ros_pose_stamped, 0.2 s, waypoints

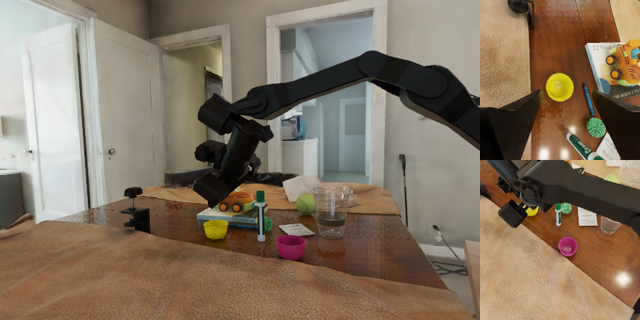R 587 80 105, 58 -19 -80, 7 -96 28, 65. Camera 189 541 239, 59 -80 -8, -80 -59 -3
pose: {position: {x: 0.5873, y: 0.0803, z: 0.1051}, orientation: {x: 0.944, y: 0.076, z: 0.295, w: 0.124}}
gripper: {position: 0.0653}

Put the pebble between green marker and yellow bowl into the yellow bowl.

finished: true
